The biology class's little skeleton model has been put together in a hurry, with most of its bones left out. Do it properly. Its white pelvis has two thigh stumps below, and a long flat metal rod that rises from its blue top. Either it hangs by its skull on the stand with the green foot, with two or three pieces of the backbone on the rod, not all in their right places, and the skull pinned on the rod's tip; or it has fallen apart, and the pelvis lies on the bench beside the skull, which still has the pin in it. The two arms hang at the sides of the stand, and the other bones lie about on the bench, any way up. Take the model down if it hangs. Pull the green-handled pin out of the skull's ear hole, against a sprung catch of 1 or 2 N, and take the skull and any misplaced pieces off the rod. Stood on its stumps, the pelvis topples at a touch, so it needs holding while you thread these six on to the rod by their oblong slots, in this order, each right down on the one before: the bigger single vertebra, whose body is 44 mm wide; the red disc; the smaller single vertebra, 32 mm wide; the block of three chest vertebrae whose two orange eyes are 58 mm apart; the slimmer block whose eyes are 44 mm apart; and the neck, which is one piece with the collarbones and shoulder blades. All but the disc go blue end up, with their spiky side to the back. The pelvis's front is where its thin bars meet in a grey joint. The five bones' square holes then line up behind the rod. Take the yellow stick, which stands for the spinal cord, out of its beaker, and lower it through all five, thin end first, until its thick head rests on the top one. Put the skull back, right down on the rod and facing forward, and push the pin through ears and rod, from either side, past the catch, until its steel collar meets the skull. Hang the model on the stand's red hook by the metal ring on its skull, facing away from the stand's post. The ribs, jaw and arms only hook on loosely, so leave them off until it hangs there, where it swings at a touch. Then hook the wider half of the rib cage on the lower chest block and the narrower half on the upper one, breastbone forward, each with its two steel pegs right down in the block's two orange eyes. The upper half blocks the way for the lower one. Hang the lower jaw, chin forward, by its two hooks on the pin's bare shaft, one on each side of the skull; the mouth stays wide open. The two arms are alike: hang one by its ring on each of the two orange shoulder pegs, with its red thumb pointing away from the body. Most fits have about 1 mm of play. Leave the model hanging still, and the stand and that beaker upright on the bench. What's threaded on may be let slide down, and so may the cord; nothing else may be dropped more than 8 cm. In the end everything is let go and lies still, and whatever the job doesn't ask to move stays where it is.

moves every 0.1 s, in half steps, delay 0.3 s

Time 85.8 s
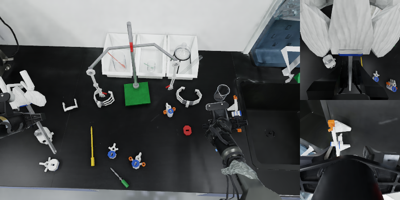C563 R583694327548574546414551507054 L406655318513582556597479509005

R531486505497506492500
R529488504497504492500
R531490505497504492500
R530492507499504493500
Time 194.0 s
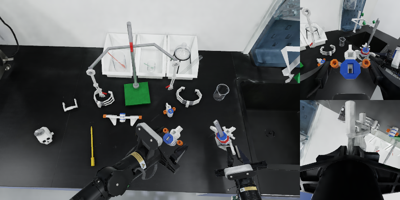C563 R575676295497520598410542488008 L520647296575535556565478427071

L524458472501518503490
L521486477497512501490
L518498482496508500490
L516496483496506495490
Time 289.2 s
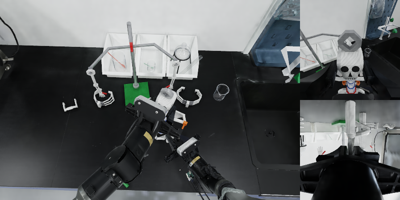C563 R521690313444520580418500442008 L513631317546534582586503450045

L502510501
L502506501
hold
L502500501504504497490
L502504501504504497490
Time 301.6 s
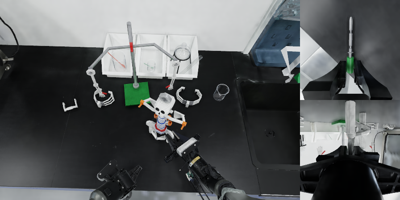C563 R521690313444520580418501442008 L477712269492599508570500572011

hold
R499500502502502501492 L497480501
R499500502502504501492 L497460501
R500498500500510500492 L508432502503502495490
R498500499500516500492 L516408504506504492490
R498500499500514500492 L518418505507504490490
R499500497502516501492 L524418501510504485490
R497500496502518501492 L533414502515506481490
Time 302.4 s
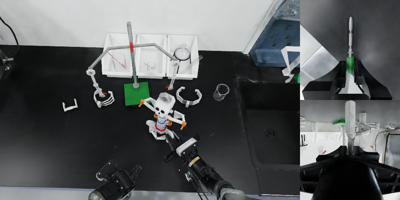C563 R521690313445520581417501444008 L477710269492599509570499571011

R497500494500520500492 L541404504517506477490
R498500495499512502492 L536426501512506481490
R497500494499514502492 L536424501515506481490
R493500492500516500492 L541416499517508477490
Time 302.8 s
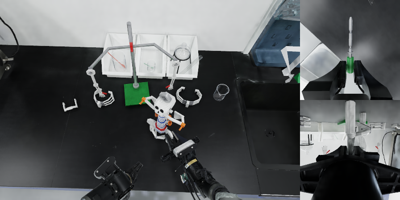C563 R520690313454520587412501453008 L480697271499599516571489569012

R494500490500520500492 L547406500518508474490
R492500489500522500492 L549400501522508471490
R492500489500522500492 L549398501523510469490
R492500489500522500492 L549400501523510469490
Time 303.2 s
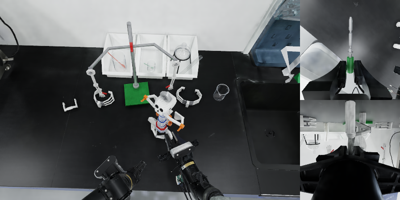C563 R520690313462520590408501461008 L484689271507597522572480567012

R493500492500520500492 L552394505525510466490
R492500494500520500492 L555390507526510464490
R494500495501518498492 L554392508528510465490
R495500497502516496492 L557388507528510465490
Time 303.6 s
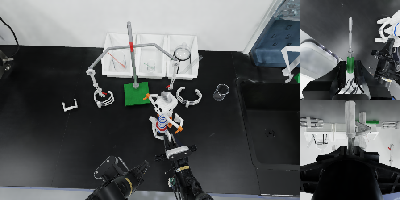C563 R519690311475520595403500475008 L489676271520593531571465561012

R495500497502514496492 L557384507529510463490
R495500497502512496492 L554384508529510463490
R496500498502508496492 L554380508529510461490
R497500501503506495492 L557374507529510461490
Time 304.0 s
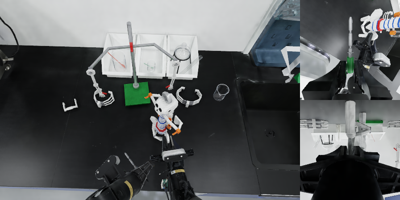C563 R518690309485521597401499485008 L496664271532586539568450554012

R497500501503504495492 L555374507531510462490
R497500501503502495492 L555370507532512460490
L553366507533512459490
R499500502503500495492 L551366506533512459490
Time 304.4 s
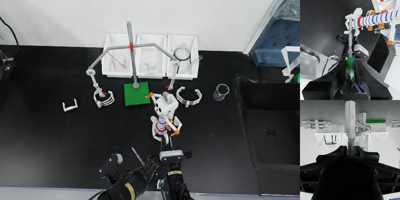C563 R518690309490521597400499490008 L502653272544577546562437547012

L552372518532510460490
L547382527531508462490
L542394531529508466490
L534416525523506474490
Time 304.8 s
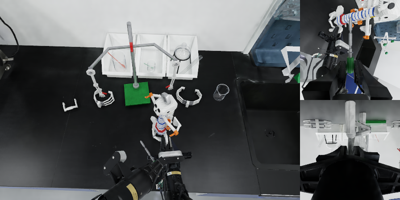C563 R517690309491520597400500491008 L508642274555566551555425538012

L527434526518506478490
L524444526515504481490
L524446528515504481490
L524444524515504481490
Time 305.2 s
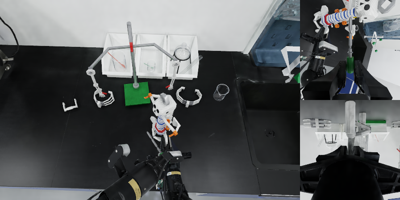C563 R517690309491520598400501491008 L512635278560558555550419531012

L523440521516506479490
L522438518516506479490
L522438518516504479490
L522438518516504479490
